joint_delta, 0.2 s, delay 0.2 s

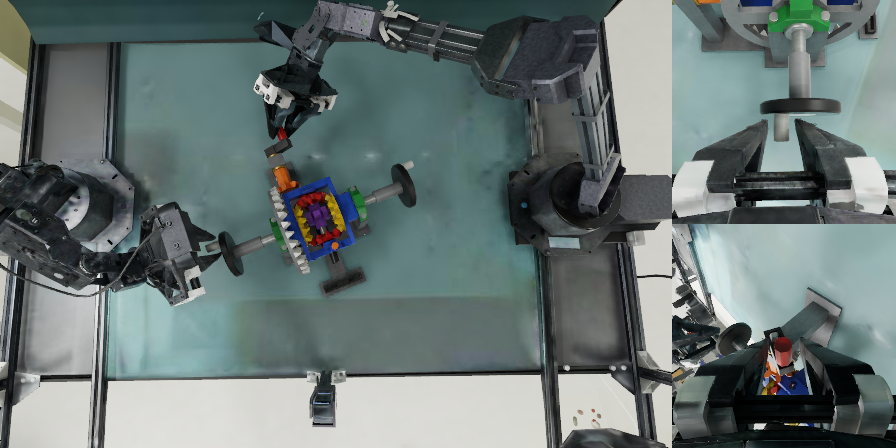R joints -30 39 -19 54 72 10, 127 73 106, -62 45 -64, 25 -66 -71, 31. L joints -38 -17 52 47 46 -91, -86 190 115, 23 -54 -81, -93 -37 -1, 25. Camera -161 -10 797, 16 -2 -99, -2 -100 2

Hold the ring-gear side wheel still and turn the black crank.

R500501499502501500479 L500500500500500500483
